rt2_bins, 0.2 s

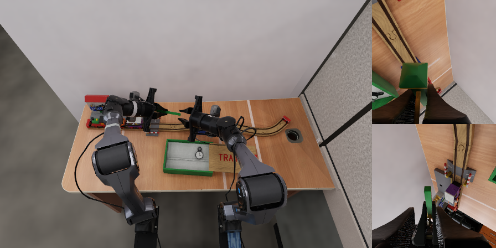R 337 16 187, 56 64 -53, -78 18 -61, 24. L 373 92 162, 32 -69 -65, 79 -18 58, 9. Camera -130 13 921, 50 -1 -86, -2 -100 0

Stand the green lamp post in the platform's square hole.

0 128 128 129 128 128 128 193 128 128 128 128 128 128 255
